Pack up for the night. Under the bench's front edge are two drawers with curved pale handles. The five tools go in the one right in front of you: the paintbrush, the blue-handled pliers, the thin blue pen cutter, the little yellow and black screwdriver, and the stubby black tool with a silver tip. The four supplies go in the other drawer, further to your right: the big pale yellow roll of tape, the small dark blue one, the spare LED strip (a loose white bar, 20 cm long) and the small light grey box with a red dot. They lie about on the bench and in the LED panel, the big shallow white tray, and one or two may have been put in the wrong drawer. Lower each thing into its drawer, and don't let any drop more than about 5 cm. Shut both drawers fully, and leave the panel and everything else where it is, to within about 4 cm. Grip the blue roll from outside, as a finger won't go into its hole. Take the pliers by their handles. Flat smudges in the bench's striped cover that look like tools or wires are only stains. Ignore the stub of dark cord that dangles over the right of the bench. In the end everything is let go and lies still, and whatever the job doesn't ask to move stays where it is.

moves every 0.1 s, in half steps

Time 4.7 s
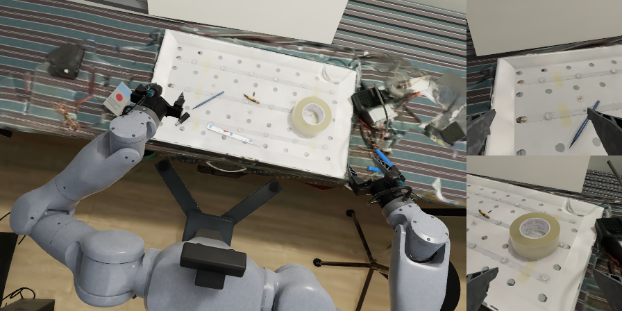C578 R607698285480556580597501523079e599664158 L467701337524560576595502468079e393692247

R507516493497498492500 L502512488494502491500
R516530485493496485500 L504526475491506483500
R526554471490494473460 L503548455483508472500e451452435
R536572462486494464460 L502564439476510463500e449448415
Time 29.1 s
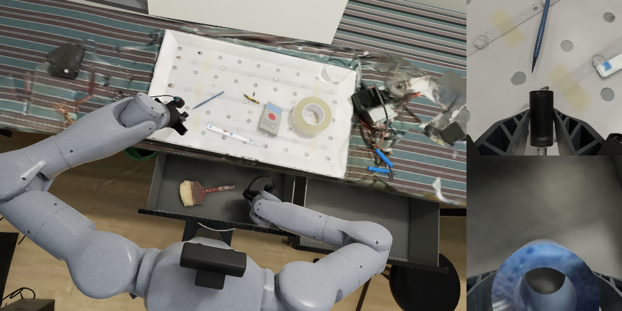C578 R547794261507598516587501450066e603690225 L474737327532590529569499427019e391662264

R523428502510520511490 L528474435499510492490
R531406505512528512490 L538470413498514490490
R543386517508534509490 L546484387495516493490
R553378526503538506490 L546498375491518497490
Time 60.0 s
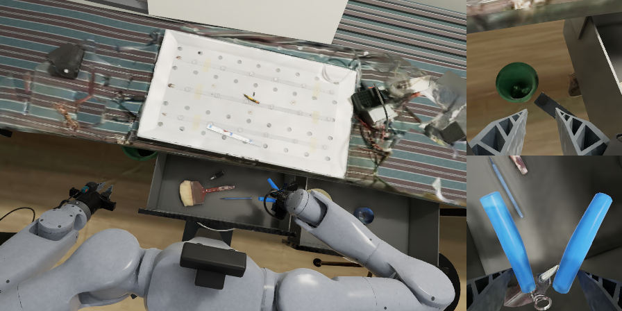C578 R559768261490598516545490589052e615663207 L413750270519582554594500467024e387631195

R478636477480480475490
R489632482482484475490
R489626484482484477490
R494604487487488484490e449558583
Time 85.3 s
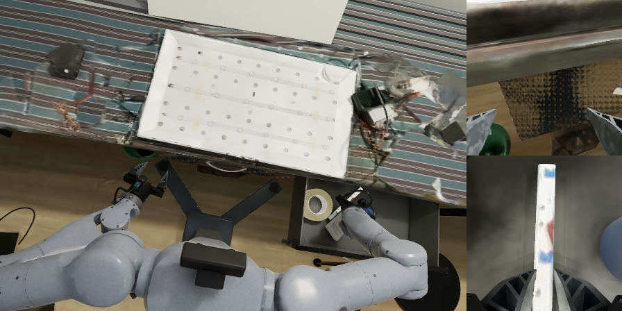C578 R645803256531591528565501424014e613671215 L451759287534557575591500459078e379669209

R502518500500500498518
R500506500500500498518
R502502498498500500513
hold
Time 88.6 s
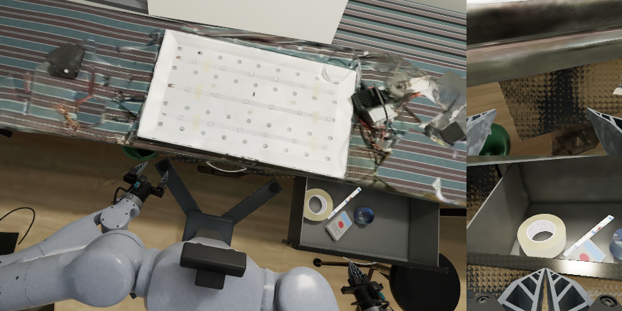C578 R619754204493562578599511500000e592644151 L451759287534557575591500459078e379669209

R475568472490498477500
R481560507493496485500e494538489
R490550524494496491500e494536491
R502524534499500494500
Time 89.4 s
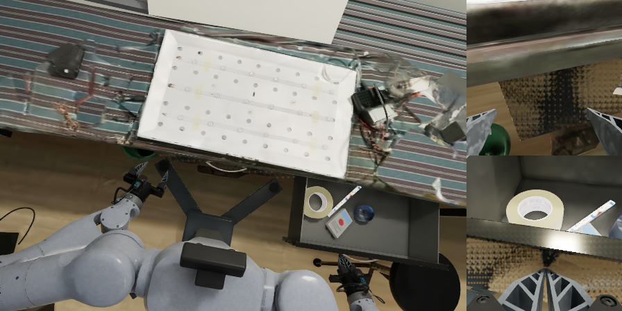C578 R618767211499568573600500501000e594651152 L451759287534557575591500459078e379669209

R509496578
R512496597
R514496611
R514492621
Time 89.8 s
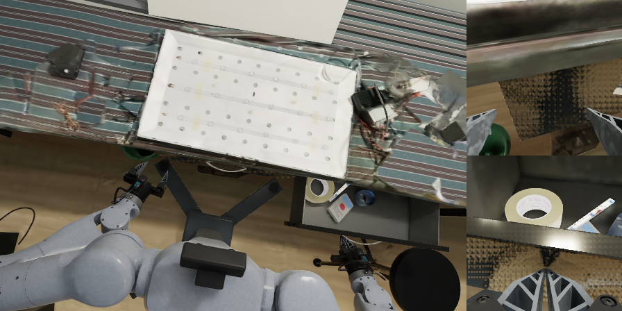C578 R621767229499569573600501500000e599653157 L451759287534557575591500459078e379669209

R514492621506498499500e528528534
R514492619e529528540
R514492619
R513492617
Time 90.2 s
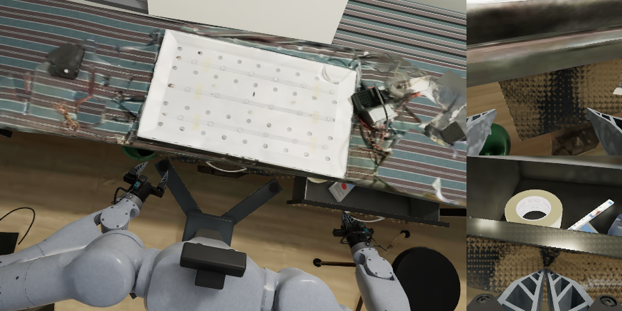C578 R625767250500568573600501500000e605658166 L451759287534557575591500459078e379669209

R513494613
R510494600
R508494586
R507496566
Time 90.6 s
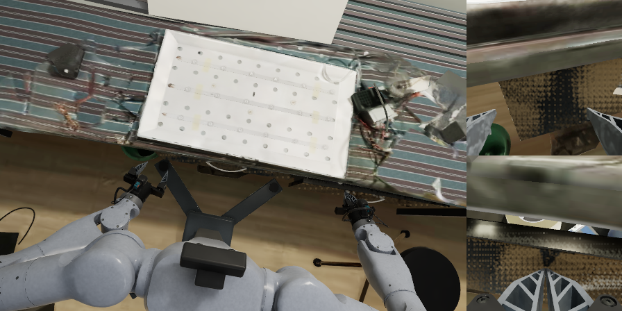C578 R627767268499567574600500500000e611660178 L451759287534557575591500459078e379669209

R505498556
R502498538
R500498526
R503498516
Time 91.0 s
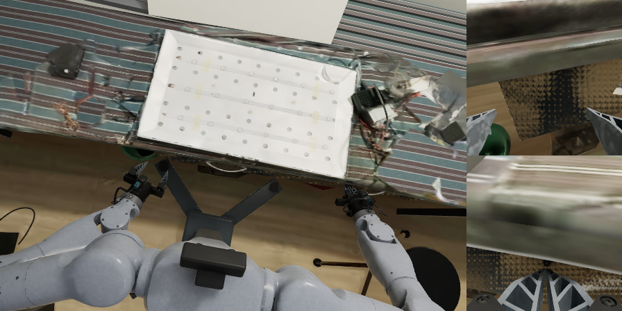C578 R628767275499567574600500501000e613660185 L451759287534557575591500459078e379669209

R502500512
R502498510
R502494510
R502494510
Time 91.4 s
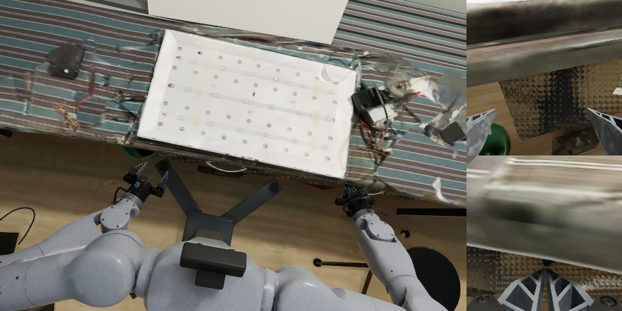C578 R628767275499568574600500501000e613660184 L451759287534557575591500459078e379669209

R502494510
R502492510
R502492510
R502492510
R502492510
R501480494502498500540
R500468478502498500540
R506454450502504500540
R504448428500504500540
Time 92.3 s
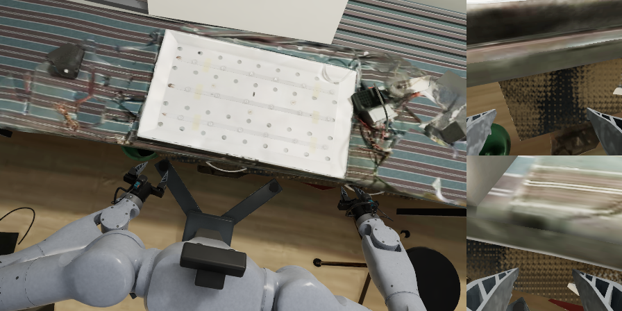C578 R627761271497567574600500504044e610660175 L451759287534557575591500459078e379669209

R505456432500506500535
R505470446500504500519
R501486469500502502506
R502498486
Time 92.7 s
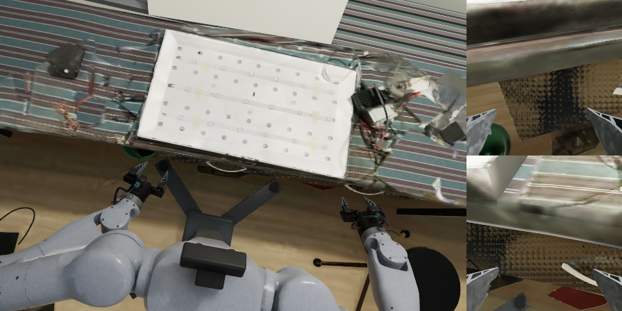C578 R628754261499567575600500502078e603659162 L451759287534557575591500459078e379669209

R497502496
hold
hold
hold
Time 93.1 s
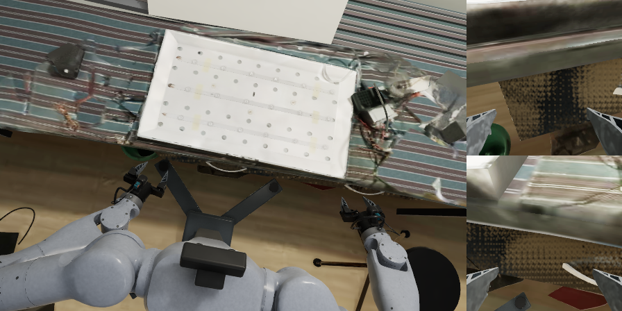C578 R628754261499567575600500502078e603659162 L451759287534557575591500459078e379669209

hold
hold
hold
hold
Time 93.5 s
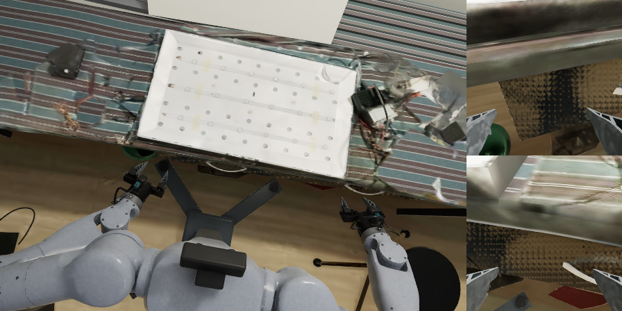C578 R628755261499567574600500501078e603658162 L451759287534557575591500459078e379669209

hold
hold
hold
hold
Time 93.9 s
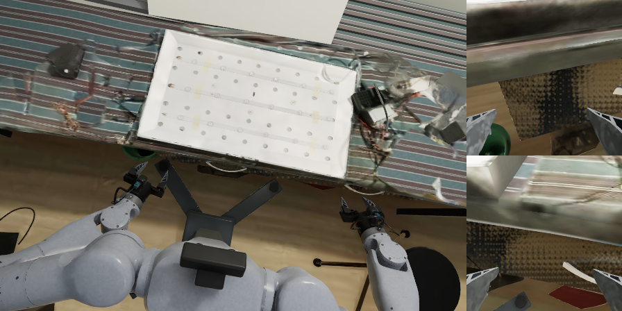C578 R628755261499567574600500501078e603658162 L451759287534557575591500459078e379669209

done
